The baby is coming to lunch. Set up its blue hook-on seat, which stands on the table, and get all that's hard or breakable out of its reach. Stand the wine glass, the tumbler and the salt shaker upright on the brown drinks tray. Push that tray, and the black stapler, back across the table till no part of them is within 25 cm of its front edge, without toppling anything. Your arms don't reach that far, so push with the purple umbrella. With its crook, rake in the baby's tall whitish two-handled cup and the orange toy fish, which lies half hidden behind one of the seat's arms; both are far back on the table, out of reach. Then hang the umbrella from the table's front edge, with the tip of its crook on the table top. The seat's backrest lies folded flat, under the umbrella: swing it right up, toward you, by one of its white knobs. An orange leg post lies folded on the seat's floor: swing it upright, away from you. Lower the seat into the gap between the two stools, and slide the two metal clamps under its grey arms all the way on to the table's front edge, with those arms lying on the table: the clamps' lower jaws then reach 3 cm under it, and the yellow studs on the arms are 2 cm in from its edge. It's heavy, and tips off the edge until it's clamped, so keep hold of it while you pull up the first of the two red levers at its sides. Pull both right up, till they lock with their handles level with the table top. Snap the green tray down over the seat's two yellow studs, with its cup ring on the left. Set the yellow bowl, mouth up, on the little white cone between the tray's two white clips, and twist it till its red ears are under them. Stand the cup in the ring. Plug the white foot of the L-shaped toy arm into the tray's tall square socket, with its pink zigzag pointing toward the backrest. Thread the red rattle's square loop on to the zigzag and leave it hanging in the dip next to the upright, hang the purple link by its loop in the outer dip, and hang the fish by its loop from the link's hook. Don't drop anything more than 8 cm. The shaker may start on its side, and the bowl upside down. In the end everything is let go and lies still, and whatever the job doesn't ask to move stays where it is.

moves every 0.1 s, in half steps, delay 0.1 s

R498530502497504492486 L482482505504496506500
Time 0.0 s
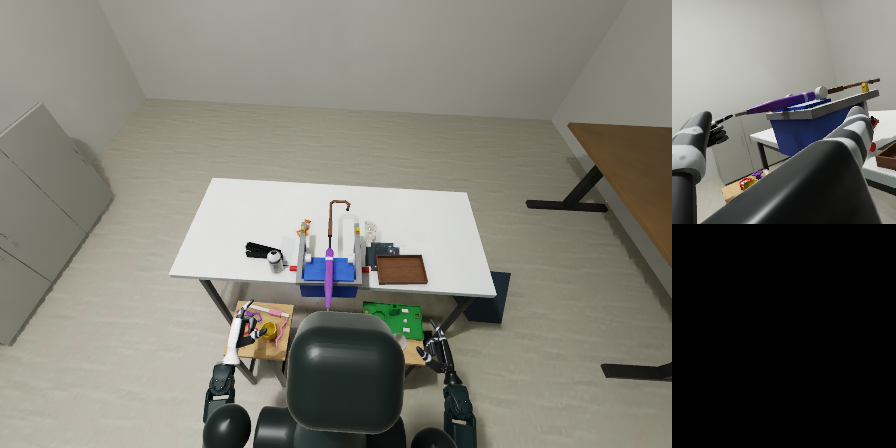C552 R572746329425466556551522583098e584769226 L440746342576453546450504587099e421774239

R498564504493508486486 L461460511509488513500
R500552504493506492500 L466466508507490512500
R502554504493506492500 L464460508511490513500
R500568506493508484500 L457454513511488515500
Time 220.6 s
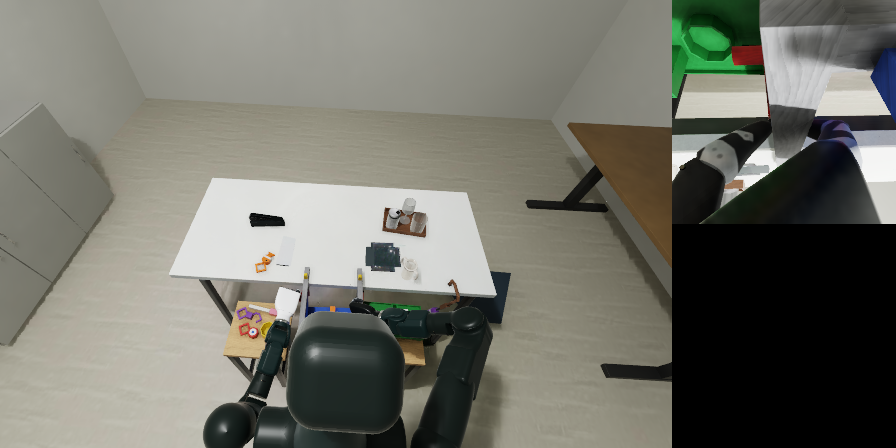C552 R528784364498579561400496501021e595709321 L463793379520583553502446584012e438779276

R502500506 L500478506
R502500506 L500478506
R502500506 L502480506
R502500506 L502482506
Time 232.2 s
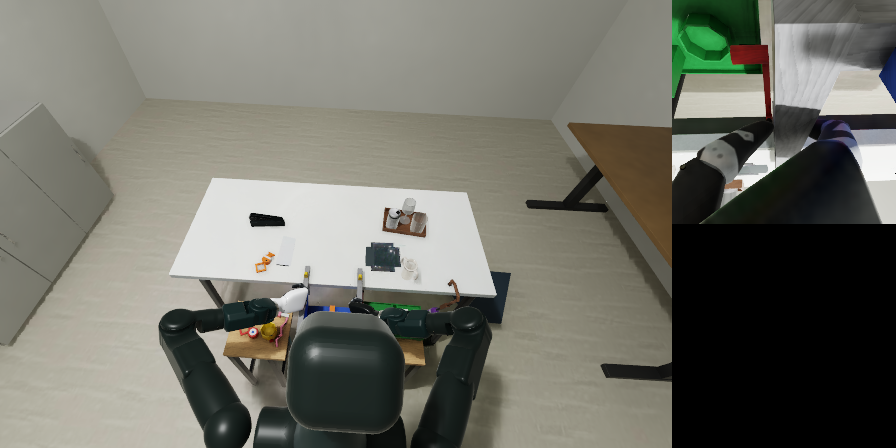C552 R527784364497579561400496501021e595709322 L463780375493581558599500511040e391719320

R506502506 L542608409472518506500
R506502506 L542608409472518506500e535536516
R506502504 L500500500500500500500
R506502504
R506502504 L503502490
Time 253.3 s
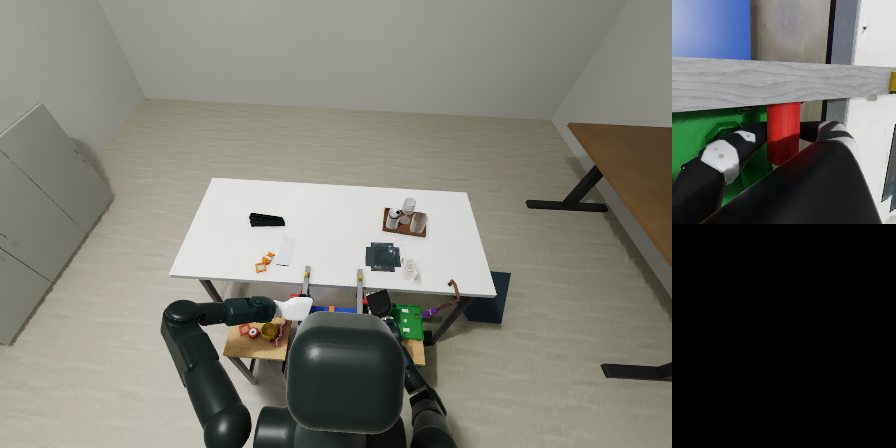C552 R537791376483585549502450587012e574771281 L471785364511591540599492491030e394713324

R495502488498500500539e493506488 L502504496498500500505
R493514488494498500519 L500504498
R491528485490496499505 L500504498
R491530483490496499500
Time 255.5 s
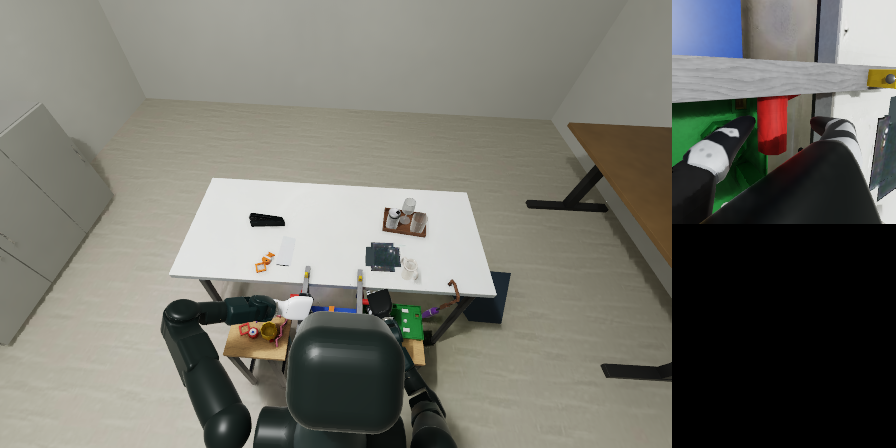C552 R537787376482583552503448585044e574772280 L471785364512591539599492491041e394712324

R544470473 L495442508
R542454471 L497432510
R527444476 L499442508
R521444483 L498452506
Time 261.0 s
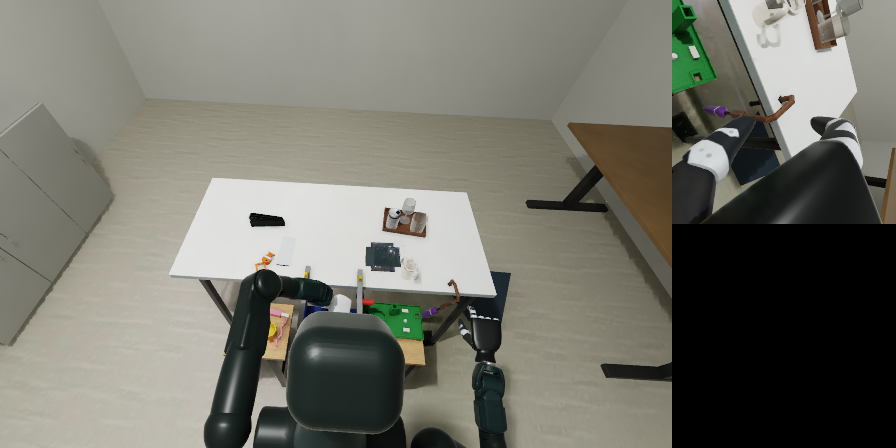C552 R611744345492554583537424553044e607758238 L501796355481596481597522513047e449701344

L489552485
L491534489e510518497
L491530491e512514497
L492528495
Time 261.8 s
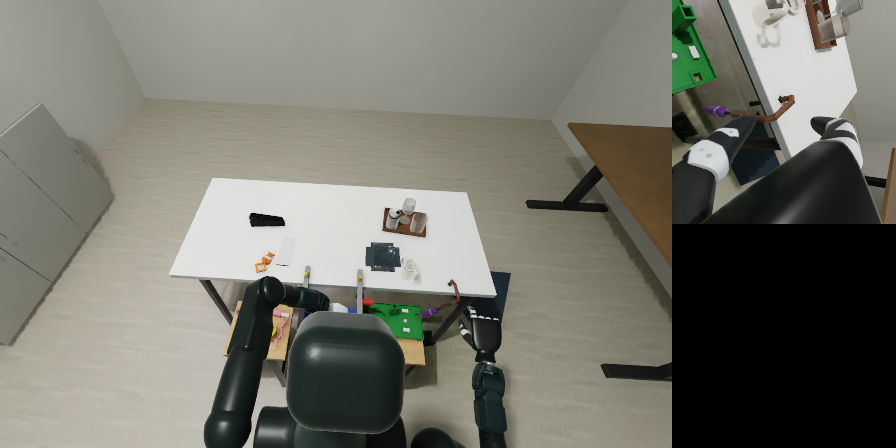C552 R611744345492554584537424553044e607758238 L499808352481596481597522513047e450708343

L496520494
L496520494
L496520494e508510497
L493520492e510510497
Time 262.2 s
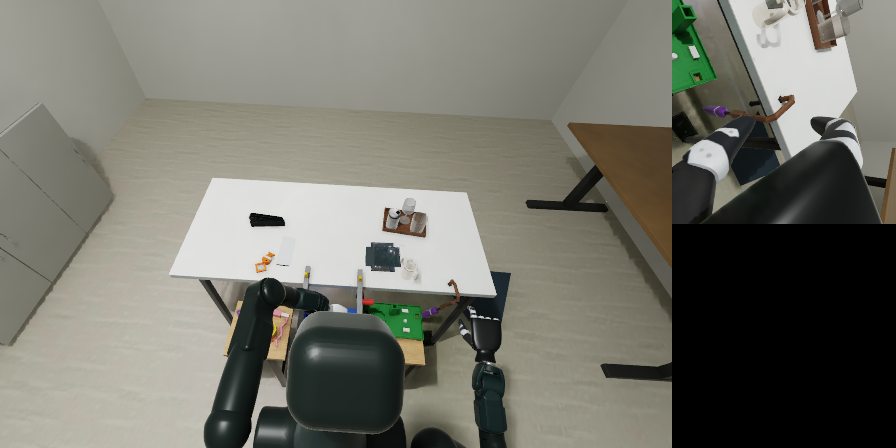C552 R611744345492554584537424553044e607758238 L499810352482596481597521513047e450710343

L493518490498502502470
L493514490498502502470
L495512490498500500489
L497510490498500500488
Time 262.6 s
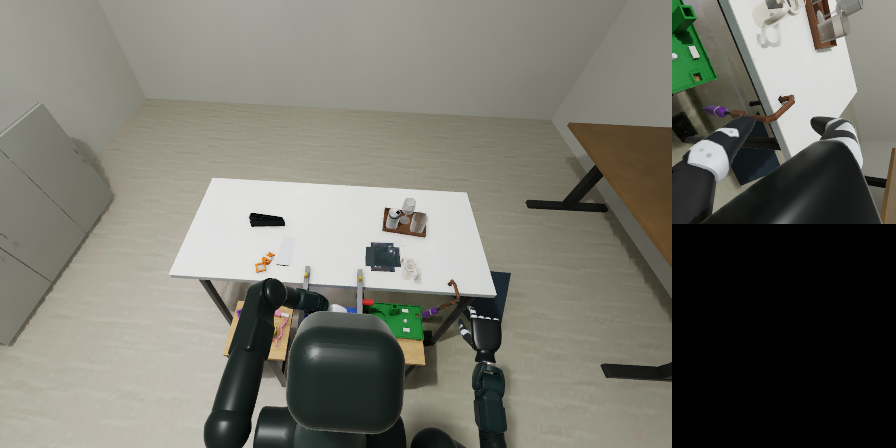C552 R611744345492554584537424553044e607758238 L498811352481596482597521513038e451710343

L497510490498500500488
L497510492
L497510492
L497510490
L497510490
L497510492
L497510492
L497510492
L497510492
L497510492
L497510490
L497510490
L497510492
L497510492
L497510490
L498486496504500502490
L496462504512500501490
L499444512516500499490
L499440520518500499490
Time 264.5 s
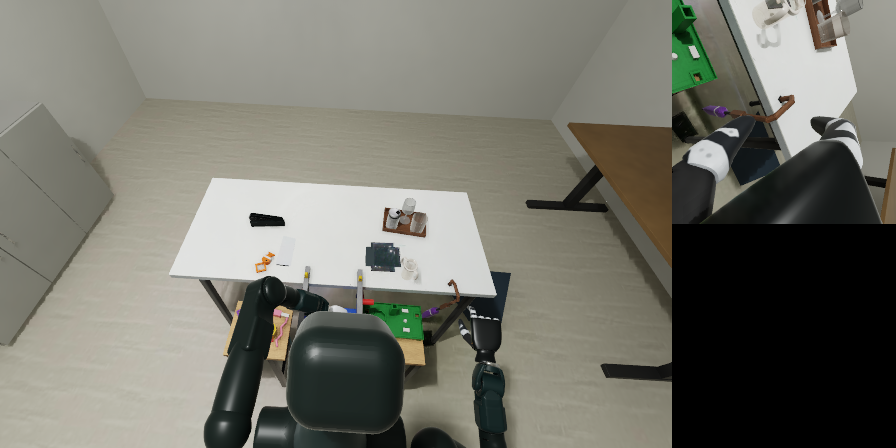C552 R611744345492554584537424553044e607758238 L498808351481597485597521514038e450707343

L496440530518500499490
L496444538518500501490
L497446548520500501490
L500448556524500498490
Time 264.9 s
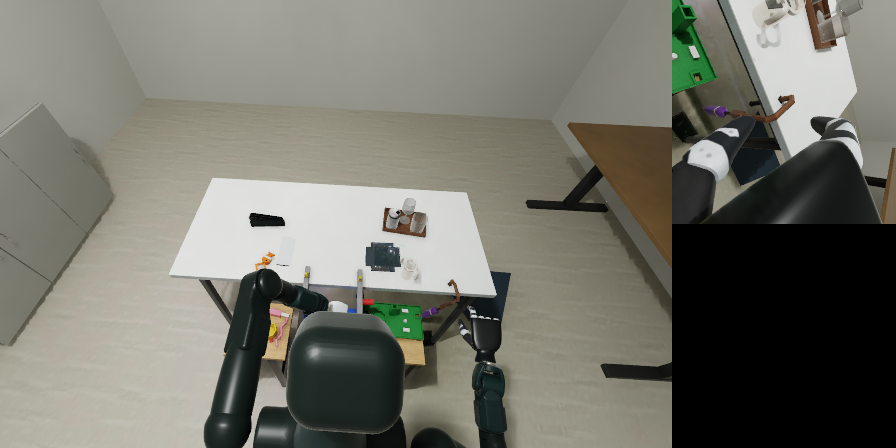C552 R611744345492554584537424553044e607758238 L498798354481598494597519515038e449698344

L498452568526498498490e484472499
L499454578526496498490e484478499
L499460580524494498490
L500464586526494498490
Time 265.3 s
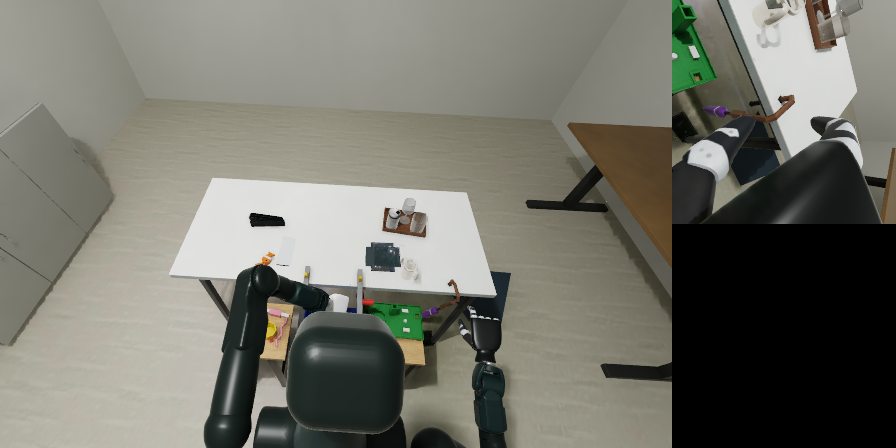C552 R611744345492554584537424553044e607758238 L499791361482598504597518515037e447692344

L499474576524494498490
L501480582526494496490
L505488580526494494490
L506500566520494495490
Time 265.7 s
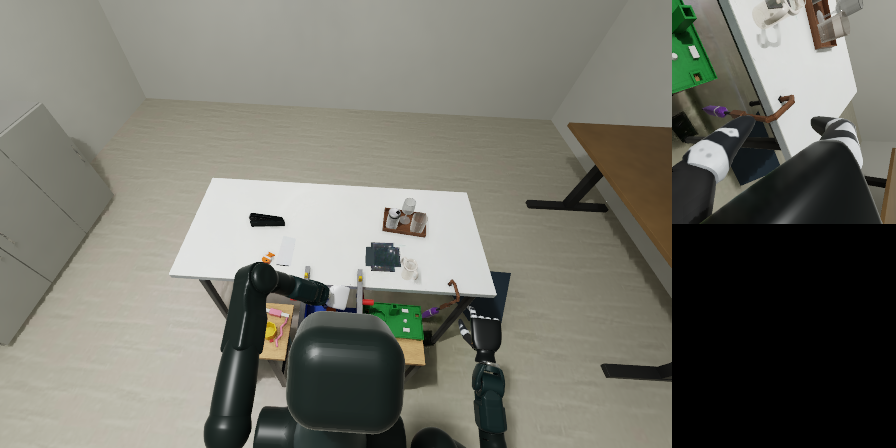C552 R611744345492554584537424553044e607758238 L499784372482597517597515517037e447689343

L502516528506496498490
L500522504500500500490
L500522500500502502490e494526502
L500522498e494526502
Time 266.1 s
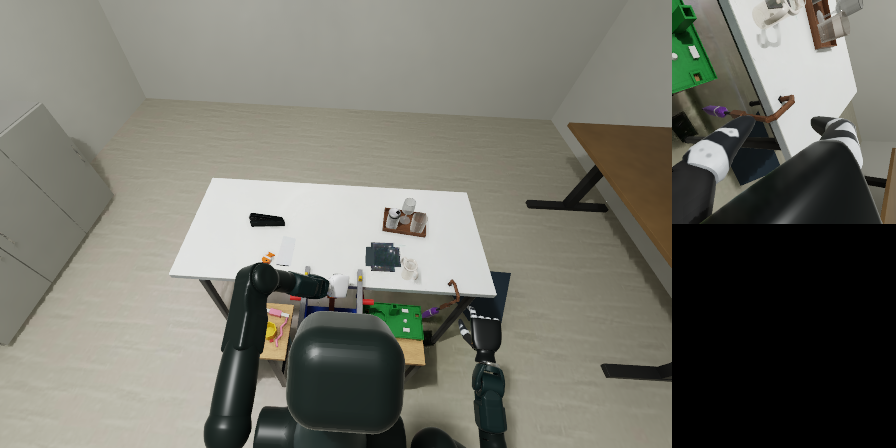C552 R611744345492554584537424553044e607758238 L500783381484595525597511521036e447690343

L500522500500500500490
L498522506
L499522512504500500490
L499522516
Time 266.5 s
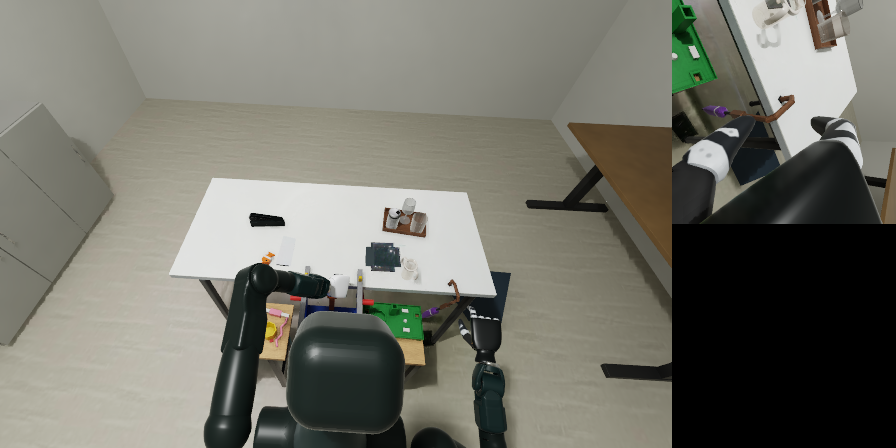C552 R611744345492554584537424553044e607758238 L500783381483595525597512520036e447691344

L499522516
L499522514
L499522514
L499522516
L499522514
L499522514
L499522516
L499522514
L499522514
L499522516
L499522516
L499522514
L499522514
L499522514506498500522
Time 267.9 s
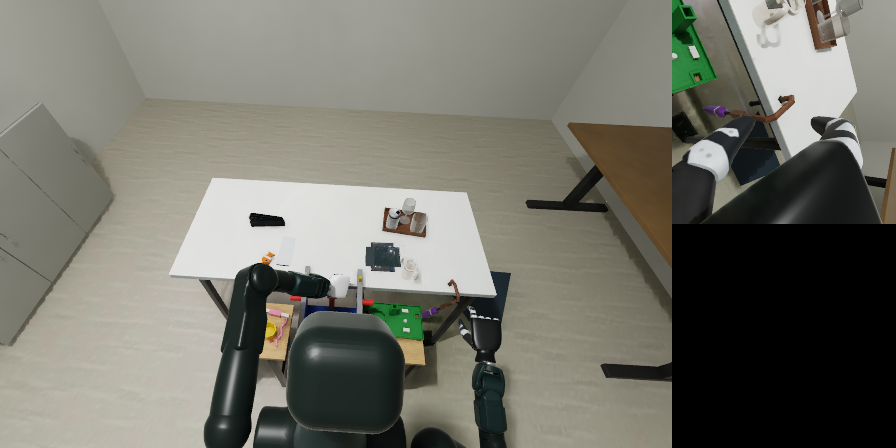C552 R611744345492554584537424553044e607758238 L500783381483595525597512520036e447691344

L499522516506498500522
L499522514506498500511
L493528492
L495518486
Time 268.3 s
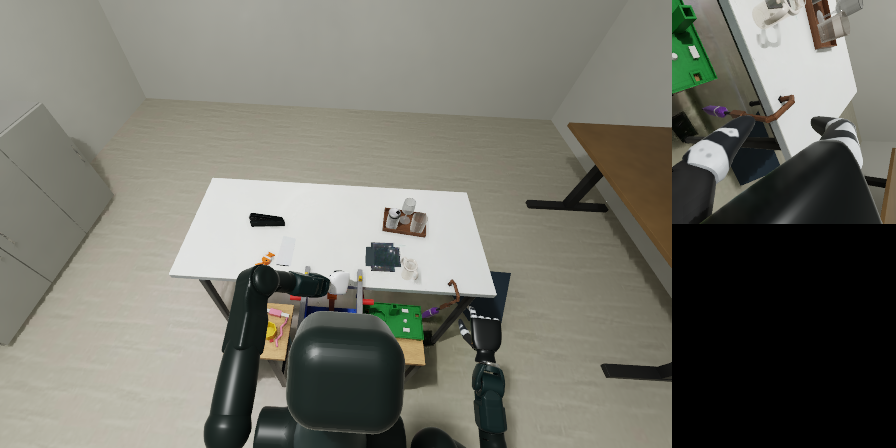C552 R611744345492554584537424553044e607758238 L500784386484594529597510523047e447693344

L499508492
L499506492
L499484492
L499460492
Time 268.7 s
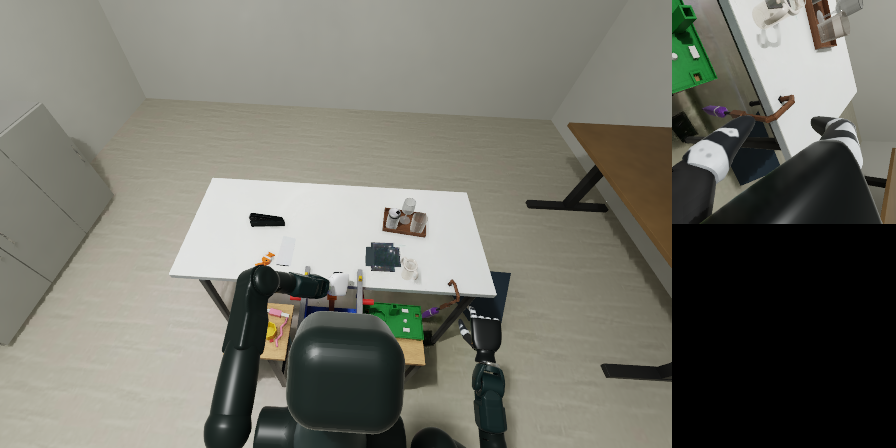C552 R611744345492554584537424553045e607758238 L499785384483594528597511522047e447693344

L500442496
L499426510
L499432512
L501444508
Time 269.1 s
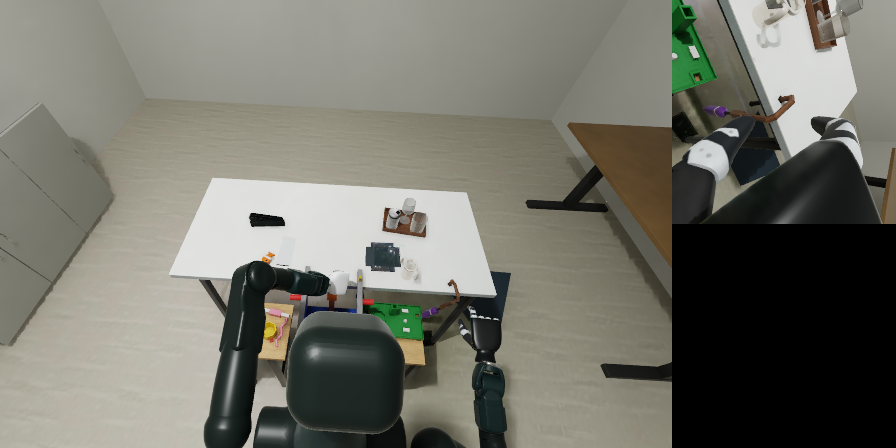C552 R611744345492554584537424553045e607758238 L499777383482595527597512521047e446687343

L500466506
L498484504e490496499
L498494502e490502501
L498496502
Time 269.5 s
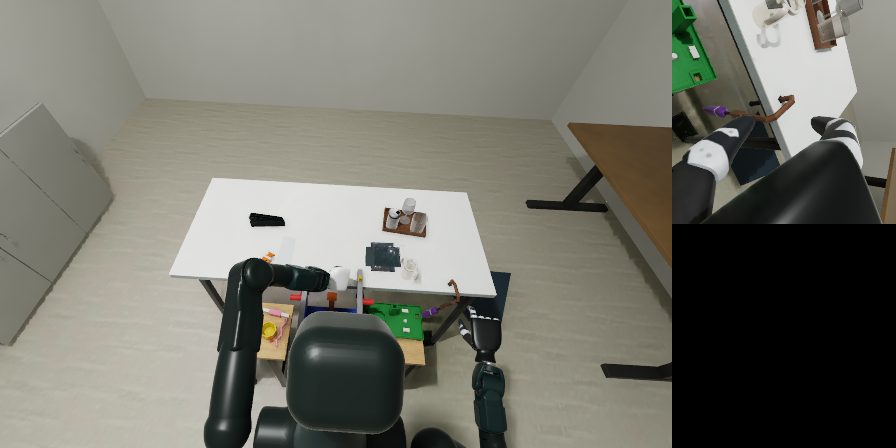C552 R611744345492554584537424553045e607758238 L499771383483594528597512521047e445682342

hold
L496498502
hold
hold
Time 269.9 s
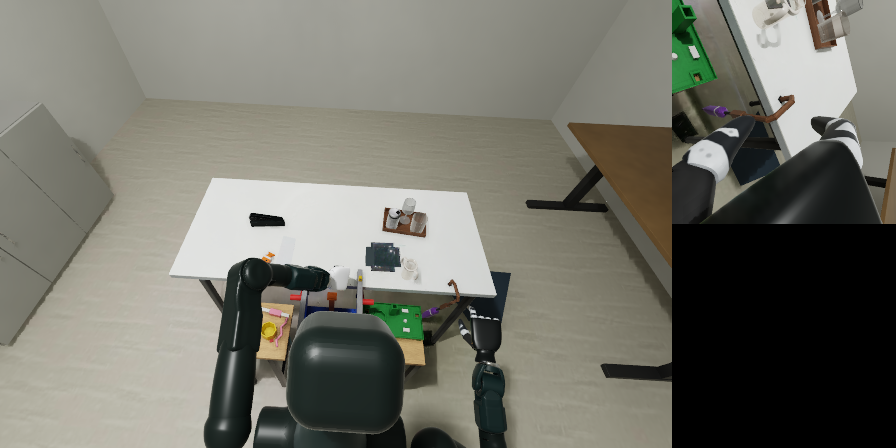C552 R611744345492554584537424553045e607758238 L499771384483594528597511521047e444682342

hold
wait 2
L497512482500500500460
L494524466500500500460
L493530452498500500483
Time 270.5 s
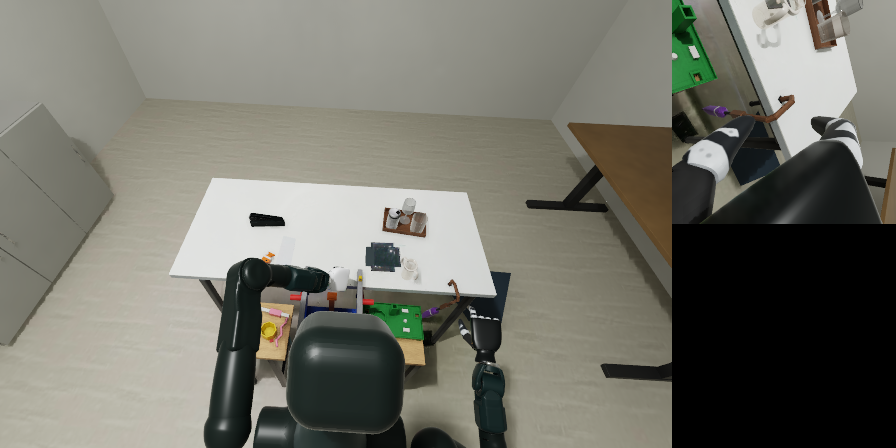C552 R611744345492554584537424553045e607758238 L499772382483594528597512521018e444683342

L495528450
L497530456
L499536460500502500506e484542505
L498544476500500500506e482556505
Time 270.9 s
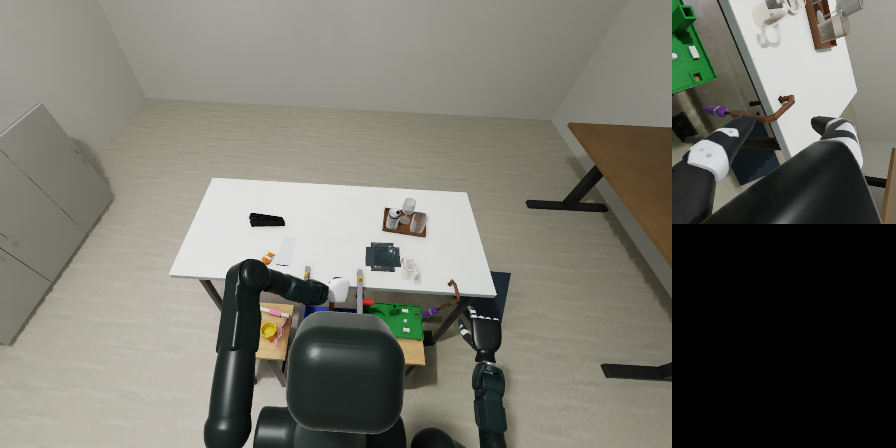C552 R611744345492554584537424553045e607758238 L498777373483594529597512521004e442686343

L501552486
L502546498
L504540504
L507526510e490544501
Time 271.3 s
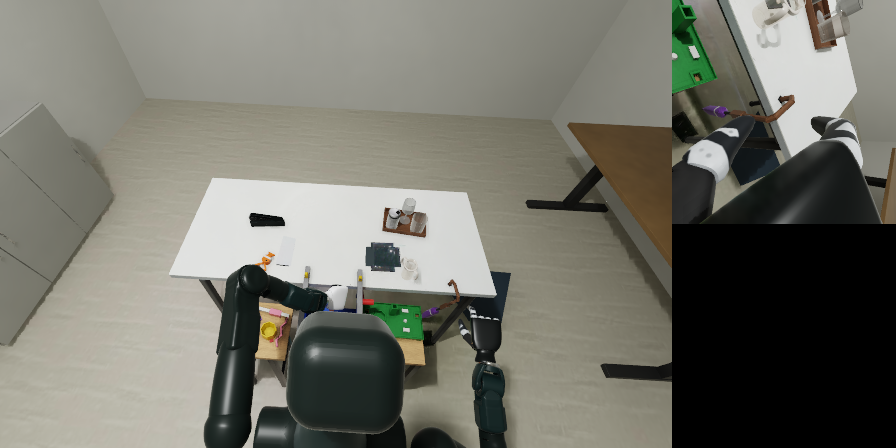C552 R611744345492554584537424553045e607758238 L498785371482594528597512521004e440694344

L505514518e486536499
L503506520
L502500526
L504498526
